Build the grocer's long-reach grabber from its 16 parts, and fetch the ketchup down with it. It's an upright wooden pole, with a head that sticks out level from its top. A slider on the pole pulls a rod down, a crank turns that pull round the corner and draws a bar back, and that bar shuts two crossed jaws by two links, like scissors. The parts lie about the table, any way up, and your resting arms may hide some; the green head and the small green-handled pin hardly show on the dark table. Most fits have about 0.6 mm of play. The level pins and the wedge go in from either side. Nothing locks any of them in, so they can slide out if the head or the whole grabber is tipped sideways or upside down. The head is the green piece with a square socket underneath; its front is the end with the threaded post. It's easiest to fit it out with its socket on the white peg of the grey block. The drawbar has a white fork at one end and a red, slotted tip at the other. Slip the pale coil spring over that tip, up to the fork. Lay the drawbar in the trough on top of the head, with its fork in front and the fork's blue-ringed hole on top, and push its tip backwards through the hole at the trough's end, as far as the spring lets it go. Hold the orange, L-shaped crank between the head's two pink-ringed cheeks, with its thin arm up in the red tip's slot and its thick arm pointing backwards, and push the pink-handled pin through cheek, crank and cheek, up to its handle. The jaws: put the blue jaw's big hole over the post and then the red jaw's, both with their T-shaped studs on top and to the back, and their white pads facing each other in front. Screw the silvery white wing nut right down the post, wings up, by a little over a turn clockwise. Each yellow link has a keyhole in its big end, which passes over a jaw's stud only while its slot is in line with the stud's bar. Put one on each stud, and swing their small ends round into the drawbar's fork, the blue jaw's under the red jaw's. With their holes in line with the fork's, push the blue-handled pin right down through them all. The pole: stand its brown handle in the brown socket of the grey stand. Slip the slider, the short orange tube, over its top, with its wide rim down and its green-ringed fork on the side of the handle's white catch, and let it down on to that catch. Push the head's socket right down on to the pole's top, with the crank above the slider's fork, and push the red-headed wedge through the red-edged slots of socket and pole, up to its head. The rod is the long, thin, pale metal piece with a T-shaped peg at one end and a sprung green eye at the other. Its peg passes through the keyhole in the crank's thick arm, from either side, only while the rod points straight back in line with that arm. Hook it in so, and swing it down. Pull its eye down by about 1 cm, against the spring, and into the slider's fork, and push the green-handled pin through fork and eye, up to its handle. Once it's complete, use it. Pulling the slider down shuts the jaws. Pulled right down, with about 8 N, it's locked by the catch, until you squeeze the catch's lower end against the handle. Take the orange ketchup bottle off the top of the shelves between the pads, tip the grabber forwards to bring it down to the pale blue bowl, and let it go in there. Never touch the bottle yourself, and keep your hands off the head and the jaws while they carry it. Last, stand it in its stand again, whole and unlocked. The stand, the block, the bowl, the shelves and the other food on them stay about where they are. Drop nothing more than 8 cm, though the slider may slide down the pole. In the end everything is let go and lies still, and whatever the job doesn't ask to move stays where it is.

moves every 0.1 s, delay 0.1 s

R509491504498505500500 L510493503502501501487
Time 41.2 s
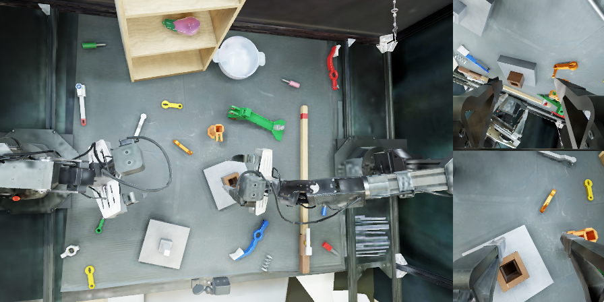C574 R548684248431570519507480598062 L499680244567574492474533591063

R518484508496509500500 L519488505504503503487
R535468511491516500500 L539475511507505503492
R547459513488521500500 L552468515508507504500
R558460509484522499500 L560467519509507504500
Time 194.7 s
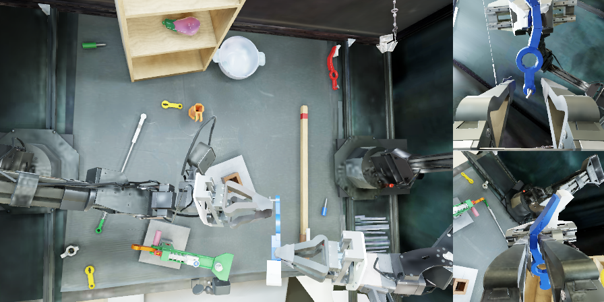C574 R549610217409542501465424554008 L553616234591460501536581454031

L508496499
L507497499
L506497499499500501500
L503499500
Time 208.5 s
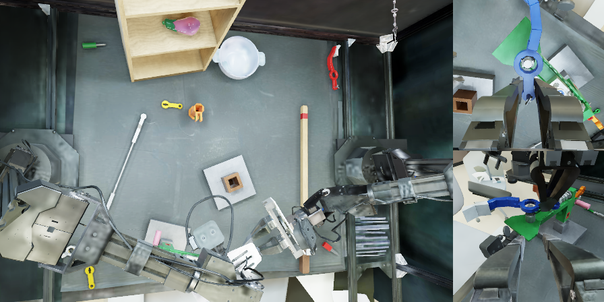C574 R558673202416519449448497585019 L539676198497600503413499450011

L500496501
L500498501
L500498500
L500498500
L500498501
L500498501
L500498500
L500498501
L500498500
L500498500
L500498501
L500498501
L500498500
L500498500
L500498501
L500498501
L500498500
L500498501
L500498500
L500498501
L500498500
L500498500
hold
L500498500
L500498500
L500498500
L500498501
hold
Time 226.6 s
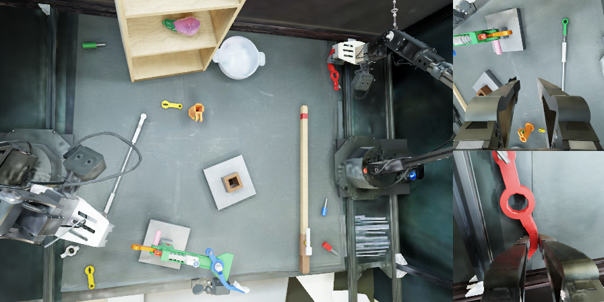C574 R644711338482598504402482495008 L479661226538591483417542538020

R496468504502501501492
R481460512506502505493
R468458519510503509493
R452457524514504513493
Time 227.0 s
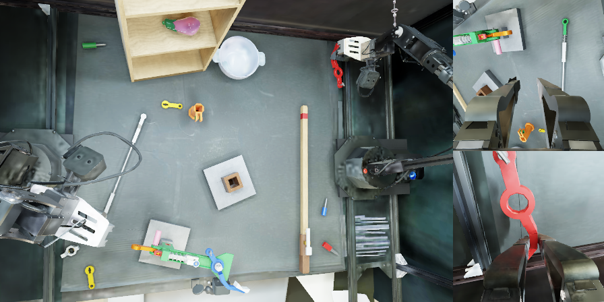C574 R640701338478597507402479495008 L479661226538591483417542538020

R442457526516505516493
R439455524516505518493
R440453522515505519493
R445453518513506519493
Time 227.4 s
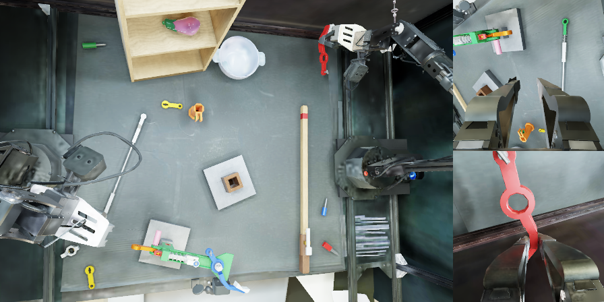C574 R620688344462589523408462494008 L479661226538591483417542538020

R448452515512506519493
R451450511511506519493
R452448509510506519493
R452444505509507521493
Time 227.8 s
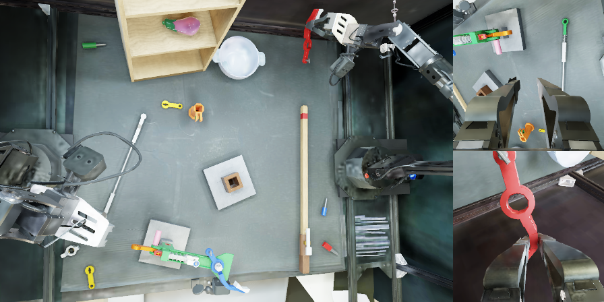C574 R602674347445576536418444493008 L479661226538591483417542538020

R452441502508507522493
R452434498507507525493
R454432496506507526493
R456429491504508527493
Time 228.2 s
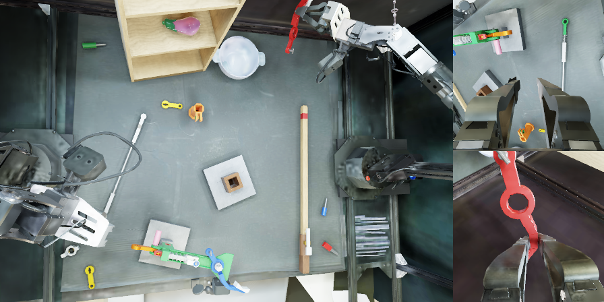C574 R586656345431557545434425493008 L479661226538591483417542538020

R459427488502508528493
R462426483500508529493
R465425481498508530493
R468424478495509532493
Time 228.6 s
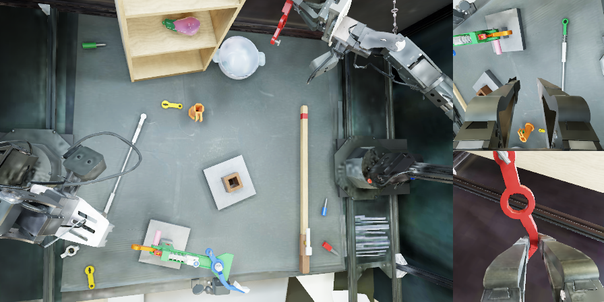C574 R571635338421533551460408497008 L479661226538591483417542538020

R470424476492510533493
R472429472485511534493
R473433469480512535493
R471449463472513532493
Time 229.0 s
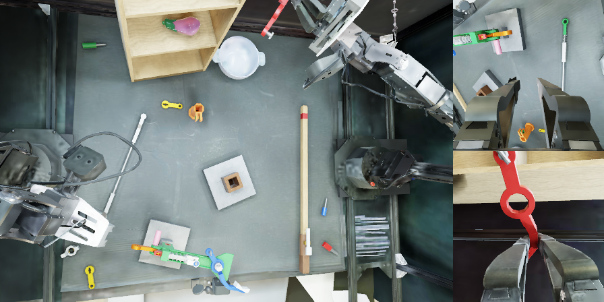C574 R560613328419510558497401512008 L479661226538591483417542538020

R469463459466513528493
R465491454462512519493
R463510451461511512493
R465526449465508503493
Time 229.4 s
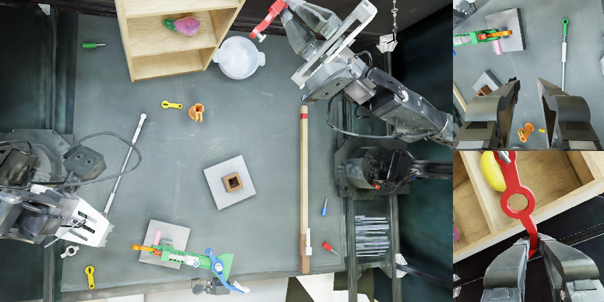C574 R549604313426513566528416547008 L479661226538591483417542538020

R468532447468506498493
R473536446473504493493
R475537445476502491493
R479537444479501488493
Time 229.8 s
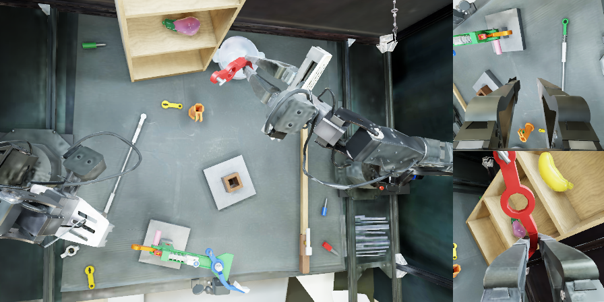C574 R539618293432542561528438573008 L479661226538591483417542538020

R482536443481499487493
R487534441483498486493
R490534440484497486493
R494531438485496486493
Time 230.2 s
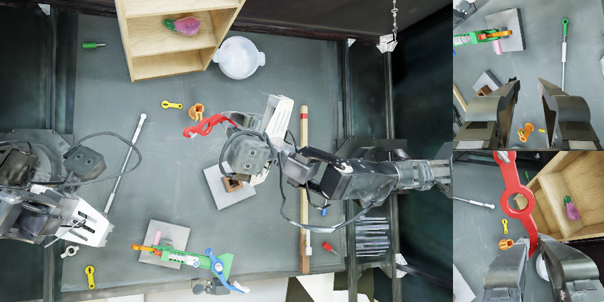C574 R534632274441564549517451585008 L479661226538591483417542538020

R497530436485495485493
R502527435486494485493
R505526434487494484493
R510524434488493484493
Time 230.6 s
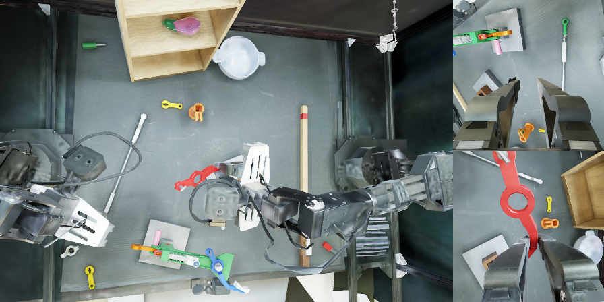C574 R535647248456585530501467594008 L479661226538591483417542538020

R513522434489492483493
R518518434489490483493
R521518435490489483493
R525516435490488483493
